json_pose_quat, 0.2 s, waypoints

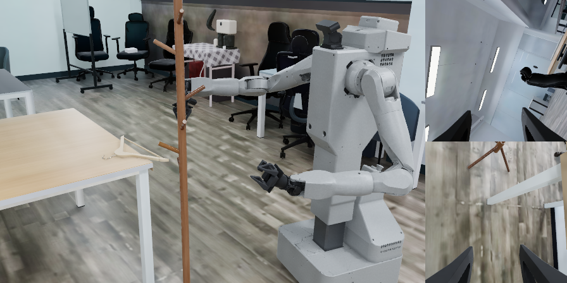R 636 -589 843, 27 58 -77, 87 19 45, 45. L 605 284 876, 88 11 47, 48 -19 -86, 48. Base. Head -14 28. Camera 1309 1611 1549, -34 -87 -34, -93 37 0
{"right": {"position": [0.636, -0.589, 0.843], "rotation": [0.058, -0.540, -0.770, -0.335], "gripper": 0.045}, "left": {"position": [0.605, 0.284, 0.876], "rotation": [0.566, -0.426, 0.292, -0.643], "gripper": 0.048}, "base": [0.000, 0.000, 0.000], "head": [-0.250, 0.491]}

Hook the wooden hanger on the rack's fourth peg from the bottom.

{"right": {"position": [0.636, -0.588, 0.843], "rotation": [0.063, -0.539, -0.771, -0.334], "gripper": 0.044}, "left": {"rotation": [0.566, -0.429, 0.289, -0.642]}, "base": [0.020, 0.006, 0.012], "head": [-0.249, 0.491]}
